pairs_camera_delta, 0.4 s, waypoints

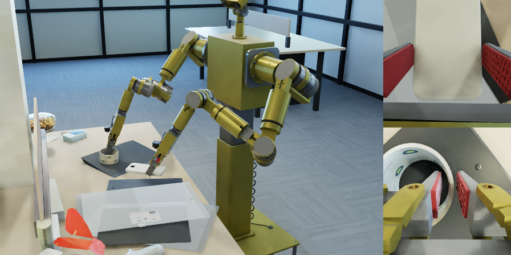R -390 106 2102, -37 86 34, -12 -41 91, 18. L -155 165 1774, -48 77 43, 28 -33 90, 74. Base. Camera 872, 0 -94 -34

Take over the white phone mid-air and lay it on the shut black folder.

R: position x=-1 y=-14 z=-4 rotation rx=+0.3 ry=-0.1 rz=+0.3 grip=+6 | L: position x=-11 y=-23 z=+46 rotation rx=-0.1 ry=+9.5 rz=+3.4 grip=-15 | base forward=+0 left=+0 turn_left=+0.0
